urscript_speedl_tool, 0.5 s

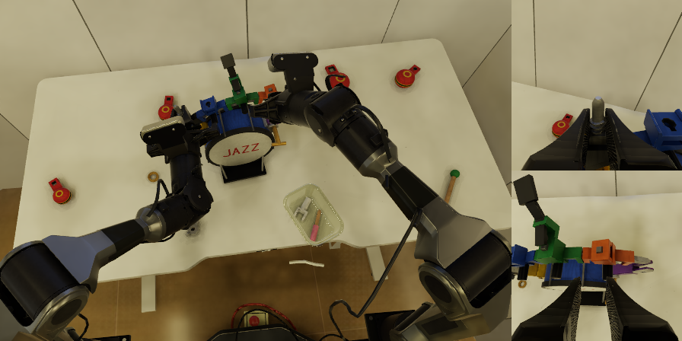R 36 600 426, -32 74 59, 94 19 27, 24. L -157 642 433, -18 16 97, 95 -21 21, 14. Camera 868, 0 90 43, 100 1 0

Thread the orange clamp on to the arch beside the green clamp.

speedl(in_tool([0.002, -0.003, -0.003, 0.01, 0.01, -0.01]), a=5) # right
rq_move(193) # right
speedl(in_tool([-0.003, 0.007, 0.002, 0.01, 0.00, 0.08]), a=5) # left
rq_move(255) # left
